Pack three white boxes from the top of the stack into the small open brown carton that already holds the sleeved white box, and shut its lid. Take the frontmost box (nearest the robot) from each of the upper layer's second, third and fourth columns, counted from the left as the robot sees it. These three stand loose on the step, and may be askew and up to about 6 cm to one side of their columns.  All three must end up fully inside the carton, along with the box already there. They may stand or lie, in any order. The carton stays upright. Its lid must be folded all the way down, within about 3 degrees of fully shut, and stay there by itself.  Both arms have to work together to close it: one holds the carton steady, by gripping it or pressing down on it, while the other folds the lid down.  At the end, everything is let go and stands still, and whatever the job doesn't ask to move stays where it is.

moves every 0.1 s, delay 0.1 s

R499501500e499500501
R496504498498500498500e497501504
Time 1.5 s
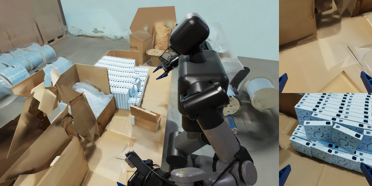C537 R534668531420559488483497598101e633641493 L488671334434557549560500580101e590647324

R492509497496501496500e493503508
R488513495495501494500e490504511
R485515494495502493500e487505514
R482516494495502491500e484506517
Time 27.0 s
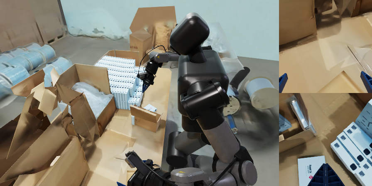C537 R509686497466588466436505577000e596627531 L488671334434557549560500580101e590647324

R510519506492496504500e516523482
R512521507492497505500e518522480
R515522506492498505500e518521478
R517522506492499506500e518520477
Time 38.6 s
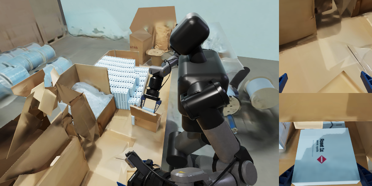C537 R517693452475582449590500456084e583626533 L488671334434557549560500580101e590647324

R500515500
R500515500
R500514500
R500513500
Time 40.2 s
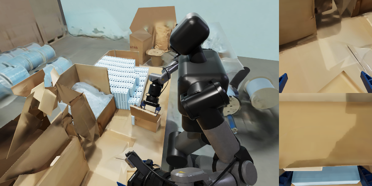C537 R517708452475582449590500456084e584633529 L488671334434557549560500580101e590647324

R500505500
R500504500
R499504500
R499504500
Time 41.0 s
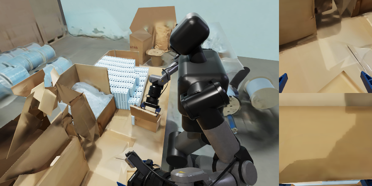C537 R517711452475582449590500456084e584635528 L488671334434557549560500580101e590647324

R500502500
hold
hold
hold
R500501500499501500518
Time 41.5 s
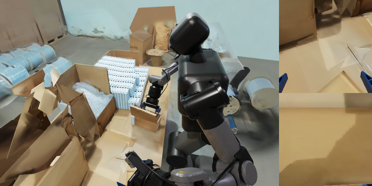C537 R517712452475582449590500456084e584635528 L488671334434557549560500580101e590647324

R500501500499500500518
R500501501500500500516
hold
hold
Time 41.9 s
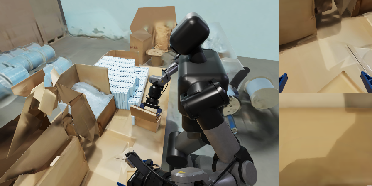C537 R517712451475582448590500456100e584635528 L488671334434557549560500580101e590647324

hold
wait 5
R500494501501500499500e497497502
R500479505504499497500e490487508
R501462511507498495500e483476513
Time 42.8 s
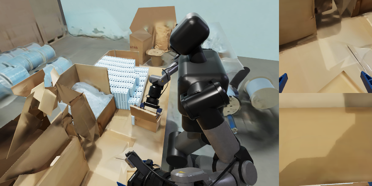C537 R518710452476583450589498455100e583633529 L488671334434557549560500580101e590647324

R504452517511498495500e479467516
R508452522514499495500e480464515
R510459522514499497500e484468511
R506473516510500500500e491478507
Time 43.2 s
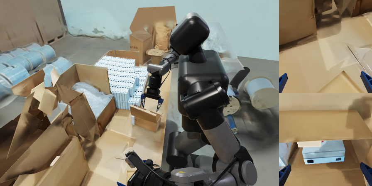C537 R521693459485592463589497455100e577622534 L488671334434557549560500580101e590647324

R502489507504500500500e497490503
R501498502
hold
hold
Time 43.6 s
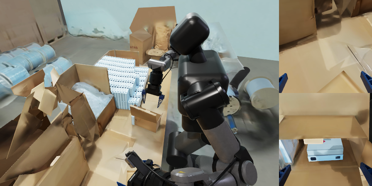C537 R522689462485594469589500455100e575618535 L488671334434557549560500580101e590647324

hold
R498501506501501499500e501499500
R493505518501506498500e503496502
R486510534502513496500e508493503
R482514552502520493500e511490504
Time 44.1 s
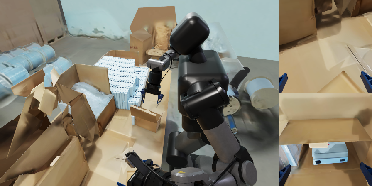C537 R520690467485594471587498450100e576616536 L488671334434557549560500580101e590647324

R479513567502525493500e513487505
R479511582503529494500e515483505
R482507592503532495500e515481505
R484501600503533496500e514480504
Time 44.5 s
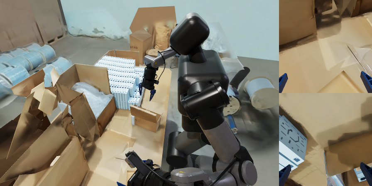C537 R512694495485596479563493422100e581611538 L488671334434557549560500580101e590647324

R488494604503533499500e513479503
R492487604503533502500e512479503
R498482598503531503500e510480502
R501478589504527504500e507482501
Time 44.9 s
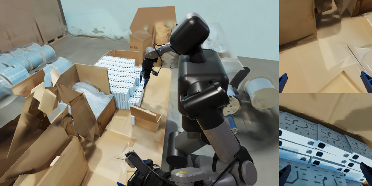C537 R507691535478597490521495402100e586603539 L488671334434557549560500580101e590647324

R502477574504522504500e505485500
R503480556503516504500e503489500
R503487533502509503500e502493500
R502495514501504501500e501497500
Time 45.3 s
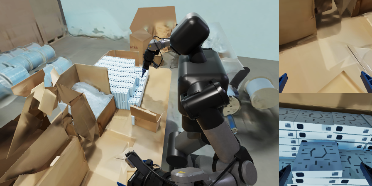C537 R508682562471596502494500400100e588597539 L488671334434557549560500580101e590647324

R501500503
hold
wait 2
R496504500
R492507501
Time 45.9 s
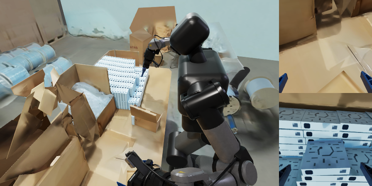C537 R508682564471596503491501400100e588597539 L488671334434557549560500580101e590647324

R490508499
R490507499
R493505499
R494505499
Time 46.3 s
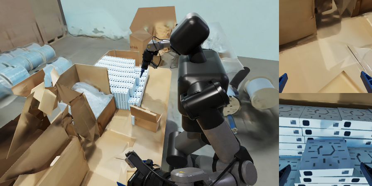C537 R505684565471596503491501400100e586601539 L488671334434557549560500580101e590647324

R494506500
R494507500
R495506500
R496505499
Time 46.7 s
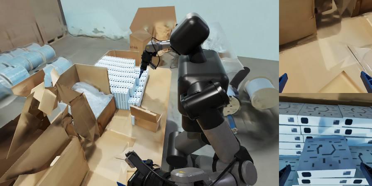C537 R503687565471596503491500400100e583604539 L488671334434557549560500580101e590647324

R496505499
R496505499
R497503499
R498503499
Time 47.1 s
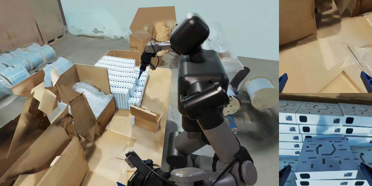C537 R501688565470595503491500400100e582606539 L488671334434557549560500580101e590647324

R498504500
R498504499
R498504499
R498504500
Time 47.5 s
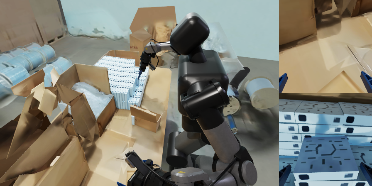C537 R500689565470595503491500400100e581607538 L488671334434557549560500580101e590647324

R498504500
R498504499
R498504499
R498504499
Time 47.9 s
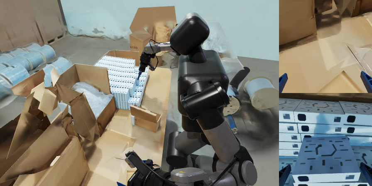C537 R500690565470595503491500400100e580609538 L488671334434557549560500580101e590647324

R497504499
R498504499
R499503499
hold
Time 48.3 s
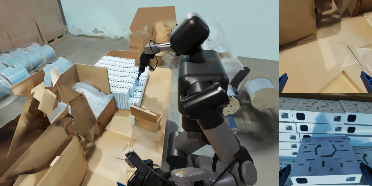C537 R499691565470595503491500400100e579610538 L488671334434557549560500580101e590647324

hold
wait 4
R500500500500499500460
R500500500500500500460
R499500500499500500460
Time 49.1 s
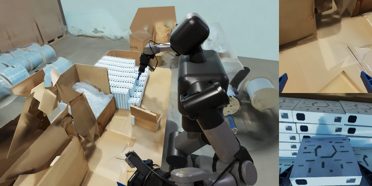C537 R499692565471596503492500400086e579610538 L488671334434557549560500580101e590647324

R499500500499500500460
R499500499500500500460
R500500499500500500460
hold
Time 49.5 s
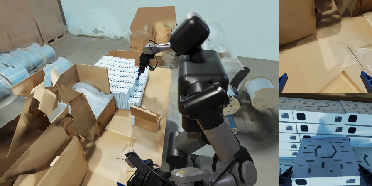C537 R499692565471596503492500400084e579610538 L488671334434557549560500580101e590647324

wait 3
R501497499e503498501
R506489497499502501490e511493502
R510479495499503502490e520487503
R514470492500503502490e525480503
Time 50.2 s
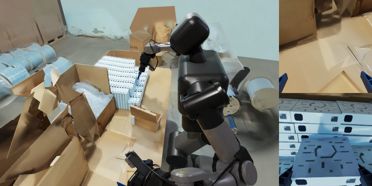C537 R500689564470595502490499400084e581608538 L488671334434557549560500580101e590647324

R515466486e525476502
R514467481501499499490e521473501
R512472478502498498490e515474500
R509479479502497498490e511478499
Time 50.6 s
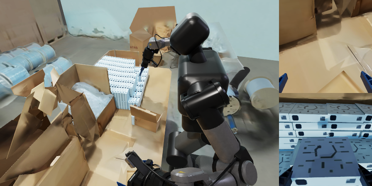C537 R505676557469595502488499401084e590600539 L488671334434557549560500580101e590647324

R507488485501497498490e506486499
R504495494e503494500
R501498499
hold
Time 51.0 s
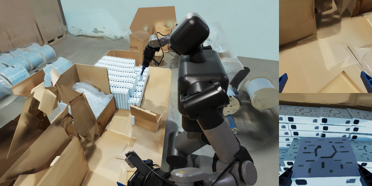C537 R507672552471596503491500400084e592595539 L488671334434557549560500580101e590647324

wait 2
R499502494500499500490e500502500
R500510475498494498490e499509500
R501520448496487496490e496518500
R500525423494480496490e491527500
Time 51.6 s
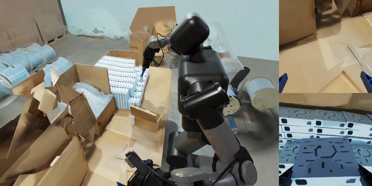C537 R507673548472596501494499400084e592596539 L488671334434557549560500580101e590647324

R500524403494474497490e485532499
R502518390495469498490e478535497
R506509384496465500490e470535494
R510500387498463503490e465532492
